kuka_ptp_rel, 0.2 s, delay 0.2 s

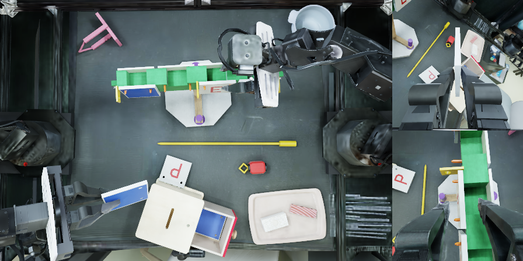R joints -31 -13 15 32 52 -44, 134 -62 287, -6 70 -71, 100 5 -4, 32. L joints -41 -32 25 39 61 95, -103 151 349, 4 -78 -62, -82 -38 43, 7. Camera 4 -9 862, 4 1 -100, 0 -100 -1

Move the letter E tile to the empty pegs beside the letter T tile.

R: PTP_REL {A1 0.89, A2 1.02, A3 0.35, A4 -0.70, A5 -1.52, A6 0.13}
R: GRIP(32.1)
L: GRIP(0.0)
